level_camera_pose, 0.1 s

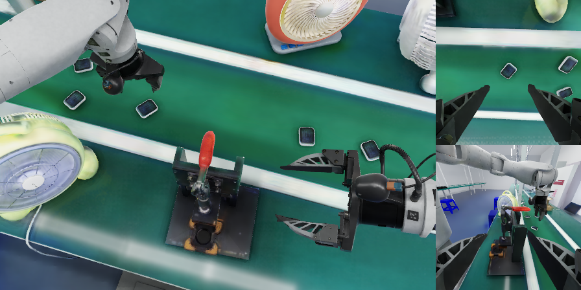R 104 557 153, -93 31 19, 20 0 98, 82. L -176 714 442, 5 99 10, -97 2 23, 79. Camera 823, 0 92 39, 100 0 0
R526639288407531519520500598082 L456679360505599510403502523079

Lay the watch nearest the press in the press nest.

L455688360511598513419502559060
